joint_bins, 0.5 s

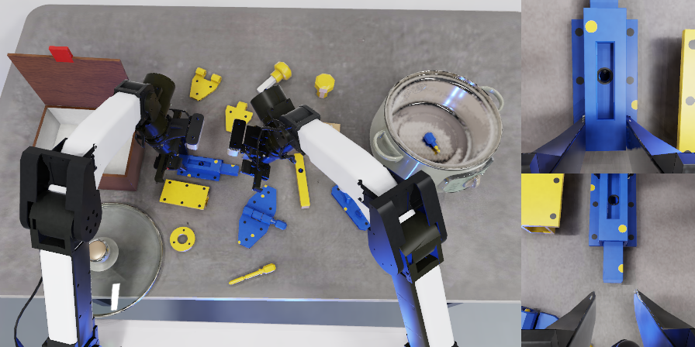R joints 35 129 104 -44 -21 -45, 397 32 53, 6 47 -88, 99 -14 0, 29. L joints -12 128 100 -59 15 87, 417 171 19, -4 -26 -96, -99 16 0, 28. Camera 2 1 882, 41 0 -91, 1 -100 1

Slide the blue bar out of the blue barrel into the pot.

128 128 127 130 128 128 88 128 128 128 128 128 128 0
